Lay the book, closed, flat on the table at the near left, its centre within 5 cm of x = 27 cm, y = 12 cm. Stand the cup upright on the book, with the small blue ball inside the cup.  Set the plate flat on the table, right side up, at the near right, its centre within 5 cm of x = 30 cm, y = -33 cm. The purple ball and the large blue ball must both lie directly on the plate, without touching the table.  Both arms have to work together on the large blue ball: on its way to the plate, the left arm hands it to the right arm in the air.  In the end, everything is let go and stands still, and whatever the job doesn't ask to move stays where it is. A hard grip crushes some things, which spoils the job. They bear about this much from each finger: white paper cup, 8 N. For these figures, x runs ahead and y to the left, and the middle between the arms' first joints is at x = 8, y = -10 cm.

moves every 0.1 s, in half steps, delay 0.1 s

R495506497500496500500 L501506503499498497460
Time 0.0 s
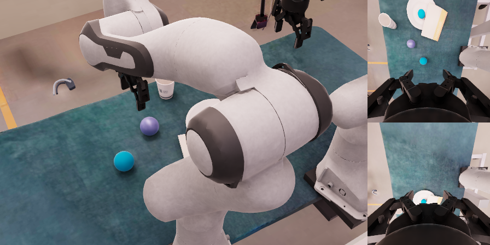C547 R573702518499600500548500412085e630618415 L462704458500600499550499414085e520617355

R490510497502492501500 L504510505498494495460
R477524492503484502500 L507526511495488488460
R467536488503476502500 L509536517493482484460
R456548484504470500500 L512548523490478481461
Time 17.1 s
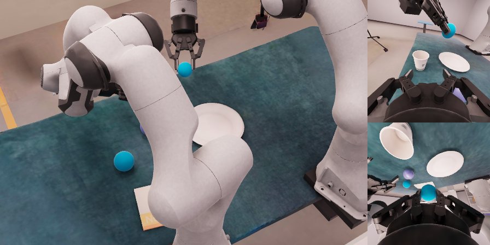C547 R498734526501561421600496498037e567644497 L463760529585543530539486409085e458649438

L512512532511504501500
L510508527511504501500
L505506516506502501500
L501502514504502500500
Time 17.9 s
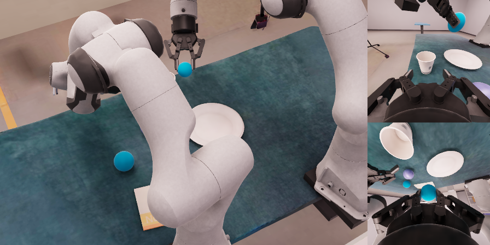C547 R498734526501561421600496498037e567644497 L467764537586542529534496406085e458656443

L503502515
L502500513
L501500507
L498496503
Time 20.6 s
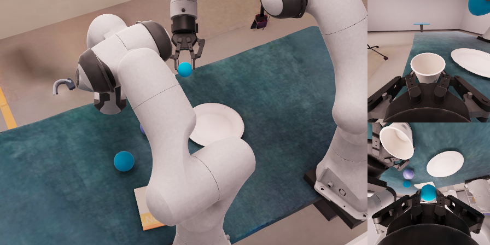C547 R498734526501561421600496498037e567644497 L484773546586542530534499406064e462661449

L500486500
L501478498
L501462498
L501454498
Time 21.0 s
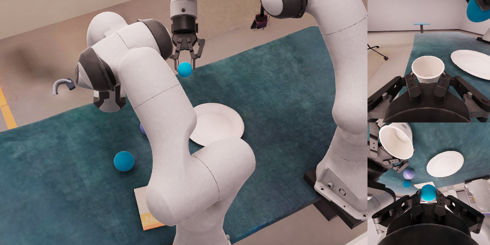C547 R498734526501561421600496498037e567644497 L484770546586542530534499406064e462658448

L499458497
L499466497
L502486497
L501496498
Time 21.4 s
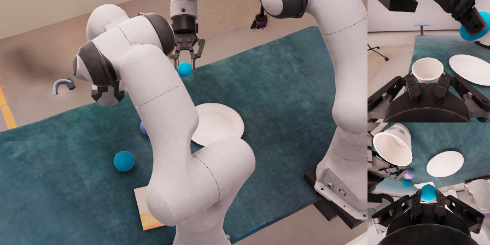C547 R498734526501561421600496498037e567644497 L484762546585542530534499406064e463653446

hold
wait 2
L503500495498502499500
L506500490494502499500
L511496472484504496500
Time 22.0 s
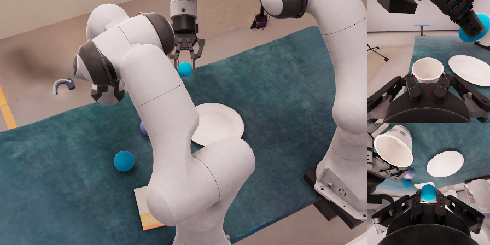C547 R498734526501561421600496498037e567644497 L484762545586542530533498406064e464653445

L516494459478506494500
L523490444470508492500
L525490440465508492500
L527490437464508491500
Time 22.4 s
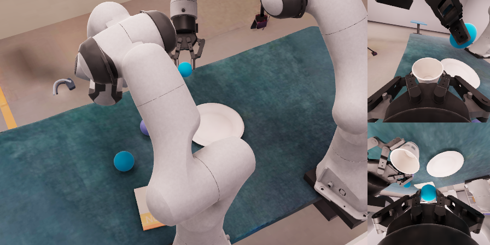C547 R498734526501561421600496498037e567644497 L488761536589541519529479407064e465651445

L526488439465508492500
L525490436465508492500
L527490437463508493500
L526490439463508493500
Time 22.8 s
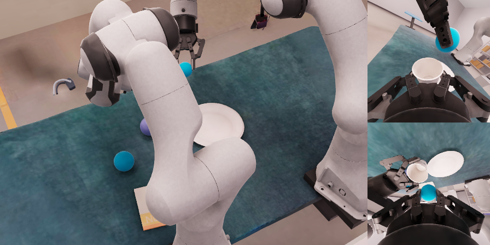C547 R498734526501561421600496498037e567644497 L494759524592538503522453414064e466648444

L526488439465508492500
L524488442468506491500
L519492451473504494500
L515494462480504495500
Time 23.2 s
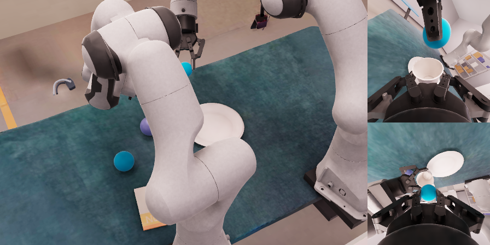C547 R498734526501561421600496498037e567644497 L499757512595531491515433428064e467647443

L507496479488504498500
L505492482489504499500
L505492482489502499500
L507490479488504498500
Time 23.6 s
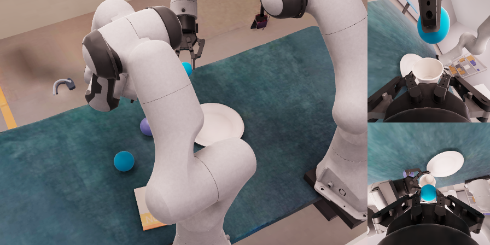C547 R498734526501561421600496498037e567644497 L501755507595528486512425434064e467646443

L505494482489502499500
L503494486492502498500
L503488495
L500482500
